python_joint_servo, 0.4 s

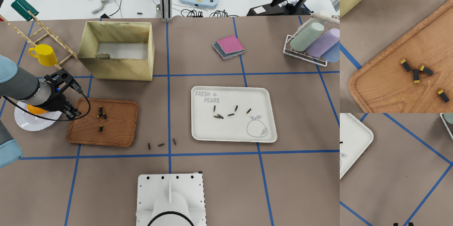R joints 85 -104 124 -104 134 -28, 380 -697 303, 0 0 -100, 60 -80 0, 16. L joints -37 -94 -115 -100 -114 -18, 377 369 100, 0 3 -100, -70 -71 -2, 20. Camera 189 -7 648, 30 -1 -95, -3 -100 0
right.servo_j([1.483, -1.814, 2.167, -1.818, 2.345, -0.497])
right.gripper.move(0.016)
left.servo_j([-0.648, -1.649, -2.000, -1.738, -1.994, -0.307])
left.gripper.move(0.020)

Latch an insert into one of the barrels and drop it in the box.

right.gripper.move(0.017)
left.servo_j([-0.553, -1.677, -1.982, -1.785, -1.944, -0.396])
